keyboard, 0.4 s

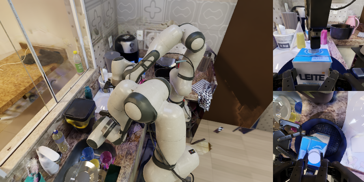R -127 828 779, -5 98 -20, 4 20 98, 33. L -137 882 747, 28 34 90, 96 -1 -29, 70. Camera 1031, 0 66 75, 100 0 0

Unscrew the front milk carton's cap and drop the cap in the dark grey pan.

R> d1 r10 w2 q2 x33 L> x40
